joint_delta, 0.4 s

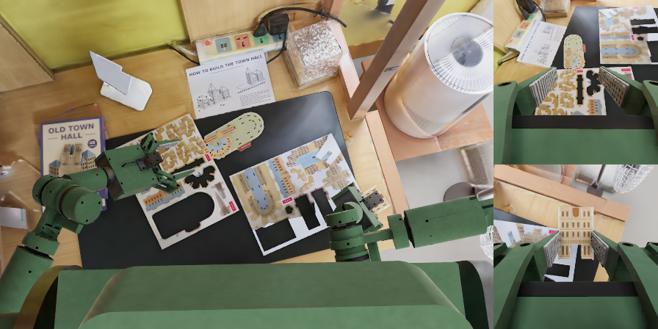R joints 129 -81 -16 93 27 -98 -20, 253 -273 64, 21 -35 -91, -86 -51 0, 47. L joints -68 -93 117 -110 -14 56 49, 369 153 108, 37 -57 -73, -89 -45 -10, 69. Camera 69 10 1160, 26 -1 -97, -2 -100 0

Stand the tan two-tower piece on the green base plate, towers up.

R495485551474521530462496 L500500500500500500500502
